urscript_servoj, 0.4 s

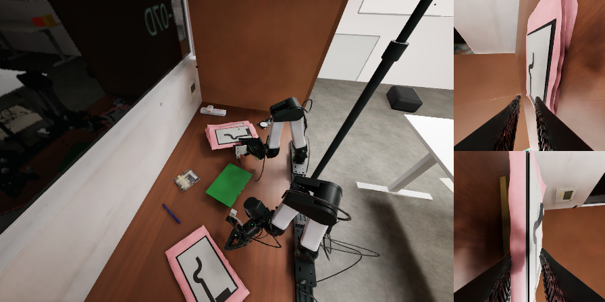R joints 14 112 20 67 55 -63, 348 -300 75, 71 -66 -25, 11 -25 96, 33. L joints -21 99 13 47 -61 55, 295 293 74, 66 68 -32, -21 -24 -95, 20. Camera 257 492 835, 15 -67 -73, -98 -21 0
servoj([0.2466, 1.9591, 0.3461, 1.1764, 0.9572, -1.1003]) # right
rq_move(162) # right
servoj([-0.3596, 1.7325, 0.2345, 0.8288, -1.0566, 0.9652]) # left
rq_move(198) # left

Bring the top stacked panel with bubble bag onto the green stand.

servoj([0.2406, 1.9560, 0.3305, 1.1828, 0.9231, -1.1091]) # right
rq_move(255) # right
rq_move(194) # left
